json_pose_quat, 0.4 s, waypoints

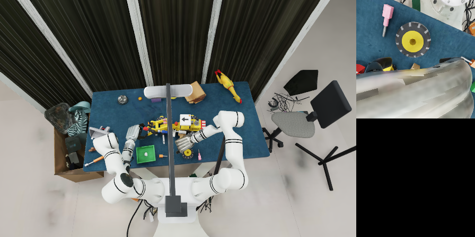R 281 -57 94, 6 -8 -99, -38 92 -10, 85, tips -9 70 142, -17 144 151, -18 82 83, -33 77 73, -53 77 67. L 399 182 98, 26 -74 -63, 97 20 16, 22, tips -5 94 135, 14 114 158, 19 77 104, 39 77 99, 54 76 80. Camera -154 7 1356, 45 -3 -89, -6 -100 0
{"right": {"position": [0.281, -0.057, 0.094], "rotation": [0.020, -0.197, 0.979, -0.047], "gripper": 0.085, "thumb": [-0.009, 0.070, 0.142], "index": [-0.017, 0.144, 0.151], "middle": [-0.018, 0.082, 0.083], "ring": [-0.033, 0.077, 0.073], "little": [-0.053, 0.077, 0.067]}, "left": {"position": [0.399, 0.182, 0.098], "rotation": [0.377, 0.594, 0.678, -0.212], "gripper": 0.022, "thumb": [-0.005, 0.094, 0.135], "index": [0.014, 0.114, 0.158], "middle": [0.019, 0.077, 0.104], "ring": [0.039, 0.077, 0.099], "little": [0.054, 0.076, 0.080]}}

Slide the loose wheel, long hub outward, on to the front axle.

{"right": {"position": [0.260, -0.080, 0.072], "rotation": [-0.002, -0.109, 0.994, -0.002], "gripper": 0.097, "thumb": [-0.009, 0.067, 0.143], "index": [-0.017, 0.146, 0.151]}, "left": {"position": [0.399, 0.181, 0.098], "rotation": [0.378, 0.594, 0.678, -0.213], "gripper": 0.030}}
